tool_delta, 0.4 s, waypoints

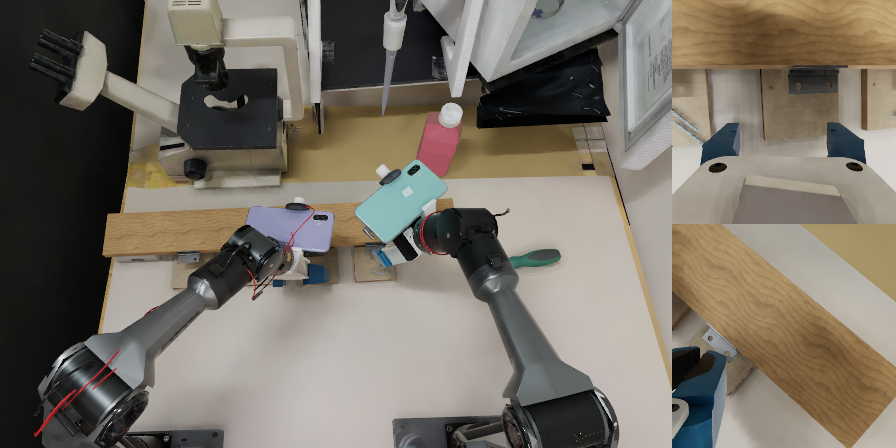R 100 885 311, -29 91 30, 74 2 67, 3. L -56 941 278, 24 94 23, 97 -25 1, 71. Camera 973, 1 92 38, 100 -1 0

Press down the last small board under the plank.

R524440497503504495497 L509497489461504499430
